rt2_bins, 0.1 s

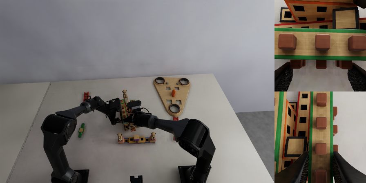R 322 -22 99, 50 10 -86, 19 -98 -1, 31. L 351 89 69, 9 -49 -87, -98 -20 0, 77. Camera -96 -35 887, 62 0 -79, -3 -100 -3

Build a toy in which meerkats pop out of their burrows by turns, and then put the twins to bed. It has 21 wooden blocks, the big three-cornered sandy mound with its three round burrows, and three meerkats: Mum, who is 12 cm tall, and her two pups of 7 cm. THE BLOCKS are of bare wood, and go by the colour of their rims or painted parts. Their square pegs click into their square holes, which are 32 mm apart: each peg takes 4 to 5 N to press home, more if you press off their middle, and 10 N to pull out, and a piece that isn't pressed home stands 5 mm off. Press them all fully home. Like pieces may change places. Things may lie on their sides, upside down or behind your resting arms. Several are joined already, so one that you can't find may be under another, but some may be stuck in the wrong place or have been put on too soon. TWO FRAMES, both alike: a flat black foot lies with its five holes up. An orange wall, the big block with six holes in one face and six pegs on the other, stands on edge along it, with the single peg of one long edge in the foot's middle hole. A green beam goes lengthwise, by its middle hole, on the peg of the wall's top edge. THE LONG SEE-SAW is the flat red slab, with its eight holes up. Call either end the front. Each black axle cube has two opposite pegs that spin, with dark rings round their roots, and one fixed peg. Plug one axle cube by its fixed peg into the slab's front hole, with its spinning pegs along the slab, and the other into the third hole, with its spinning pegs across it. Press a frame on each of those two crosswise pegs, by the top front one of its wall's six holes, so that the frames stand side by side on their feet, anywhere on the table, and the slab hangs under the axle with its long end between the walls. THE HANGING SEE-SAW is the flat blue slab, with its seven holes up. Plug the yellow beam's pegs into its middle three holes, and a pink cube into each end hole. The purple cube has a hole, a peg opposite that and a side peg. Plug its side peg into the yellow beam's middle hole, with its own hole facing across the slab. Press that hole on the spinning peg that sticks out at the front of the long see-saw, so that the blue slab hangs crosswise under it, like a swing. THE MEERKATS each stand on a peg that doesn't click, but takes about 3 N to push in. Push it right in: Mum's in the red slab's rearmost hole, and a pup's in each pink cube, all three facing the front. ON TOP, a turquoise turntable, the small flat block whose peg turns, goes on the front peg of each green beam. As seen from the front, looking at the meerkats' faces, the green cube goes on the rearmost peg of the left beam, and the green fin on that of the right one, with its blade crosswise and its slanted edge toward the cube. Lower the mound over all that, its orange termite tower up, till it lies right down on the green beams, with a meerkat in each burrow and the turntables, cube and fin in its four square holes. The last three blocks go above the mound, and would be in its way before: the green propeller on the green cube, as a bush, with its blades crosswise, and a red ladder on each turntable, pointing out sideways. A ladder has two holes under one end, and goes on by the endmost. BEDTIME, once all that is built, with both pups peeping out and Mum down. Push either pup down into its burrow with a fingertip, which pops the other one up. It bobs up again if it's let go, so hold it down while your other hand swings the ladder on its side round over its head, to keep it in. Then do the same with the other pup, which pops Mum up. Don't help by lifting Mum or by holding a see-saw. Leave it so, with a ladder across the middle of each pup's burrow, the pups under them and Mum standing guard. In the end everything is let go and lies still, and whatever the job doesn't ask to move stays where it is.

0 128 129 128 128 128 128 255 128 128 128 128 128 128 164
